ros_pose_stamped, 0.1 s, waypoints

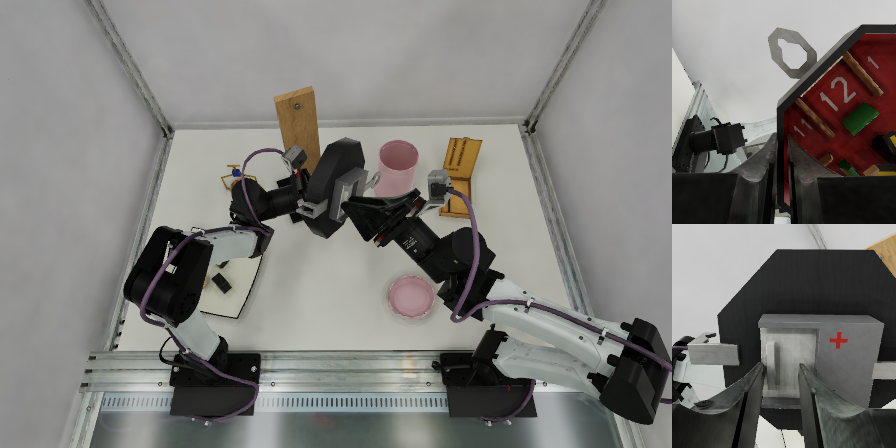R 212 -12 387, 64 68 35, 73 -40 -56, 24. L 278 12 285, 16 -97 18, -13 16 98, 5. Camera -160 2 970, 49 3 -87, 0 -100 -3
right_pose: {position: {x: 0.2116, y: -0.0118, z: 0.3874}, orientation: {x: -0.568, y: -0.050, z: -0.613, w: 0.546}}
right_gripper: {position: 0.0244}
left_pose: {position: {x: 0.2784, y: 0.0122, z: 0.2845}, orientation: {x: 0.639, y: 0.019, z: 0.101, w: 0.762}}
left_gripper: {position: 0.0055}

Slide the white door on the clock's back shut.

right_pose: {position: {x: 0.2114, y: -0.0098, z: 0.3804}, orientation: {x: -0.572, y: -0.054, z: -0.614, w: 0.541}}
right_gripper: {position: 0.0357}
left_pose: {position: {x: 0.2780, y: 0.0122, z: 0.2844}, orientation: {x: 0.640, y: 0.018, z: 0.098, w: 0.762}}
left_gripper: {position: 0.0000}
